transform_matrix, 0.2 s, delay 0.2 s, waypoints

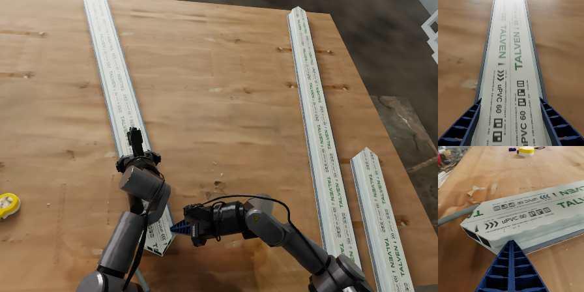R 418 180 38, 3 84 -54, 100 -4 0, 0. L 680 304 42, 75 21 -62, 26 -97 0, 78. Camera 145 203 941, 53 -18 -83, -9 -98 15
right matrix: 0.023 0.999 0.034 0.418 0.541 -0.041 0.840 0.180 0.841 -0.001 -0.542 0.038; gripper: 0.000
left matrix: 0.602 0.262 0.754 0.680 0.163 -0.965 0.205 0.304 0.781 0.000 -0.624 0.042; gripper: 0.078

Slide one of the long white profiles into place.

right matrix: 0.023 0.999 0.029 0.417 0.541 -0.037 0.840 0.181 0.841 -0.003 -0.541 0.039
left matrix: 0.613 0.204 0.764 0.683 0.128 -0.979 0.159 0.272 0.780 0.000 -0.626 0.040; gripper: 0.037
